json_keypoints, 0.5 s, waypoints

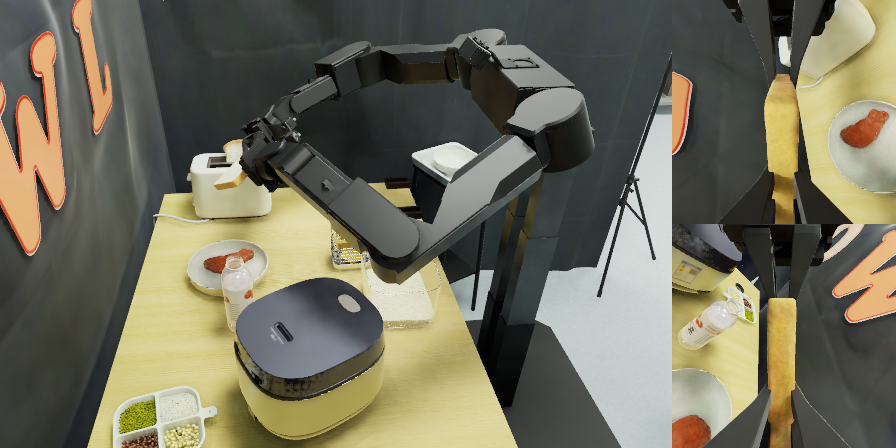R 576 -107 314, 43 89 -17, 57 -12 81, 11. L 575 -36 325, 51 -73 -46, -56 12 -82, 10. Camera 498 1072 922, -9 -82 -56, -99 11 0
{"right": {"points": [524.8, -213.7, 333.8, 567.5, -105.3, 301.1, 585.4, -109.2, 326.6]}, "left": {"points": [513.4, 51.3, 379.3, 566.4, -34.3, 312.2, 583.3, -37.8, 336.8]}}

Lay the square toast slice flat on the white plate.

{"right": {"points": [525.0, -213.2, 334.0, 561.2, -103.4, 292.2, 591.9, -110.0, 336.1]}, "left": {"points": [513.8, 51.4, 379.2, 566.3, -34.2, 311.9, 583.0, -37.8, 336.0]}}
